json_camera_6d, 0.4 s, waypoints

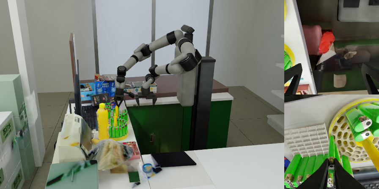R -171 79 1909, -11 94 33, 1 33 -94, 9. L 27 79 1757, 3 94 34, 99 -7 10, 89. Camera 830, 0 -94 -34
{"right": {"position": [-0.171, 0.079, 1.909], "rotation": [0.993, 0.104, 0.049, 0.012, 0.335, -0.942], "gripper": 0.009}, "left": {"position": [0.027, 0.079, 1.757], "rotation": [-0.119, -0.331, 0.936, 0.992, -0.070, 0.101], "gripper": 0.089}}

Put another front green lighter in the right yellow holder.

{"right": {"position": [-0.169, 0.084, 1.907], "rotation": [0.993, 0.103, 0.050, 0.012, 0.342, -0.940], "gripper": 0.002}, "left": {"position": [0.027, 0.079, 1.757], "rotation": [-0.119, -0.331, 0.936, 0.992, -0.070, 0.101], "gripper": 0.089}}
